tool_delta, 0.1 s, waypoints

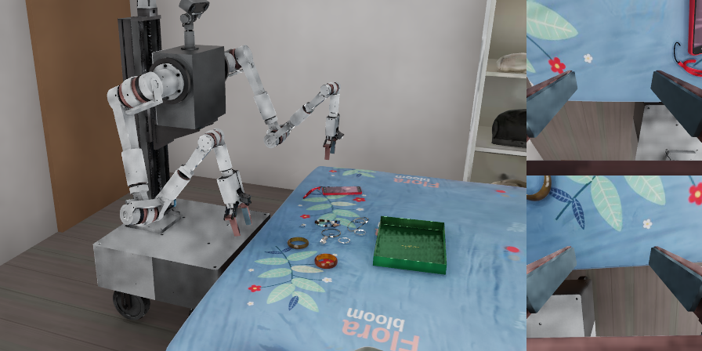R -63 772 1602, 25 96 -10, -39 1 -92, 78. L 298 768 2350, -3 100 4, -37 2 -93, 78. Base. Head 0 30. Camera 888, 0 34 94, 100 0 0

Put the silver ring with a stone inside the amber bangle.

R500500500500500500500 L501500501500500500500 B504503500
